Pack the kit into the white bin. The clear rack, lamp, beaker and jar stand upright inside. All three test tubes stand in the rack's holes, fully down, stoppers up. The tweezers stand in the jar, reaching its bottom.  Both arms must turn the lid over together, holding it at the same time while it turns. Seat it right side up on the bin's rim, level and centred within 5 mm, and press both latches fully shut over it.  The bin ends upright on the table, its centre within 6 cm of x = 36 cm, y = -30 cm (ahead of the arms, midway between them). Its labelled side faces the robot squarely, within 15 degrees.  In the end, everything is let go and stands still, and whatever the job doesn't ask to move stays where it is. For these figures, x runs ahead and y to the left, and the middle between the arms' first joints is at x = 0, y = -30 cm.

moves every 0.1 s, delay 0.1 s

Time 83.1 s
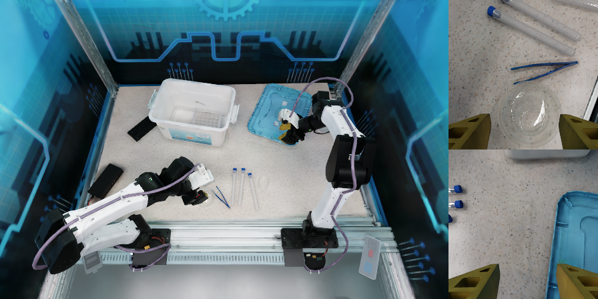C560 R557706387430570515517495598040 L483710328549582529547502412049

L504517501498500503500
L501512499498500503500
L499509499498499503500
L499506499
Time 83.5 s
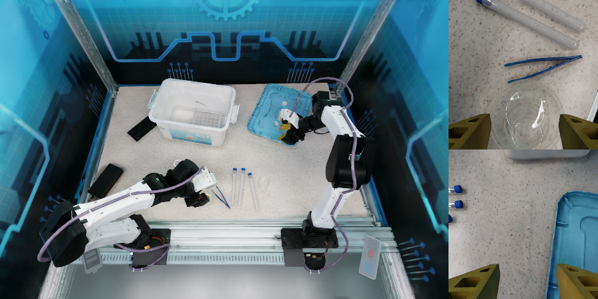C560 R557706387430570515517495598040 L484715328547584526547501412049

L499505499
L499504500499499502495
L499503501499499501495
L500503501499499501490
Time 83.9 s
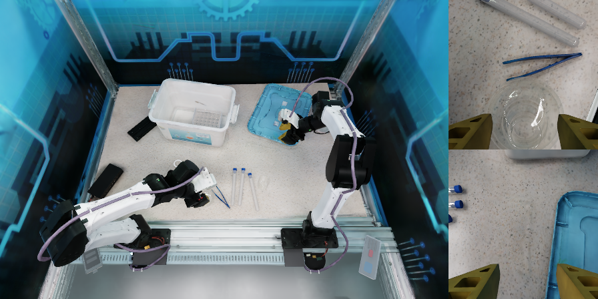C560 R557706387430570515517495598040 L483716327547585526547501412046

L500503501499499501490
L500502501499500501490
L500501501500500501490
L500499501500500500490
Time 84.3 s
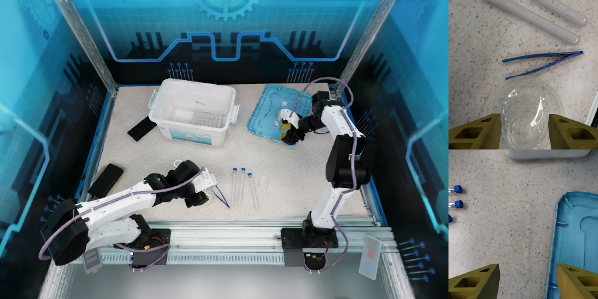C560 R557706387430570515517495598040 L483717327546585525547501412031

L500499500500500500490
L500499500500500500490
L500500500500500500490
L500500500500500500495
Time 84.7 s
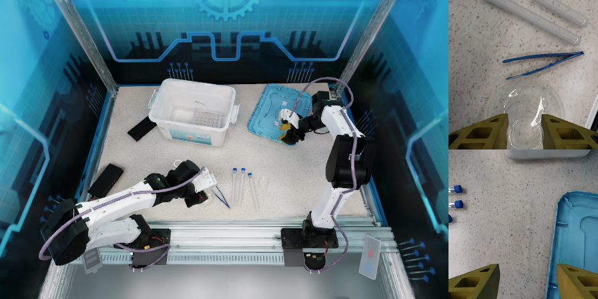C560 R557706387430570515517495598040 L483716328546585525547501412022

L500500500500500500495
L497498497499500502495
L494497495497500504505
L493489494497500504500
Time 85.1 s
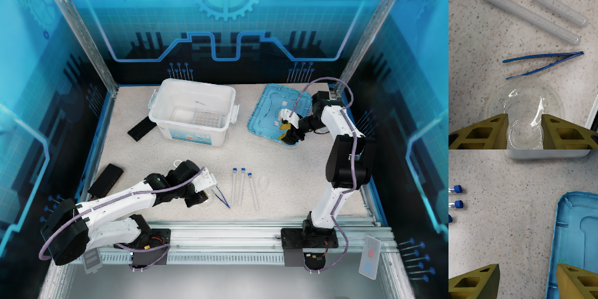C560 R557706387430570515517495598040 L483716328546585525547501412022

L492481494497500504500
L496473497499500502500
L501467501501500499500
L505466504504500496500
